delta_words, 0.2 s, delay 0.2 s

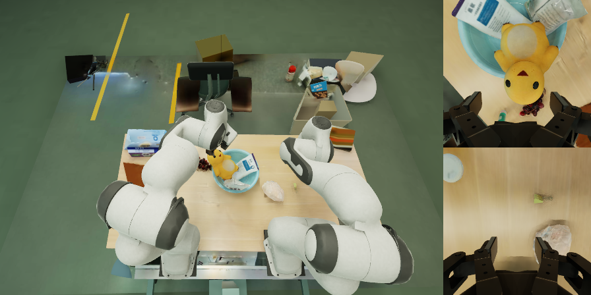R 351 1018 460, 0 100 0, -4 0 -100, 48. L -21 998 522, 1 100 2, -60 2 -80, 85. Camera 1237, 0 89 46, 100 0 0

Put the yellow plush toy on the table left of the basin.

R right 1 down 1 tipaway 0 close 1 L left 16 down 25 near 7 tipnear 1 cw 1 tipleft 1 open 1
